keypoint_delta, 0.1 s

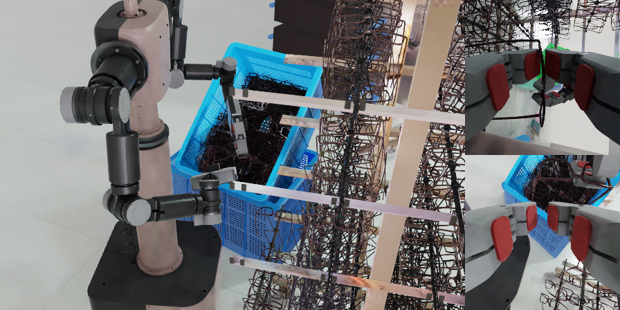R -50 1116 1508, 4 54 84, 98 -19 7, 23. L 40 1082 1580, 16 25 -96, -6 -96 -26, 10. Camera 1821, 0 56 83, 100 0 0

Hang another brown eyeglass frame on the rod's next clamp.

R500499500494501500503499502 L500501499500502500500494497
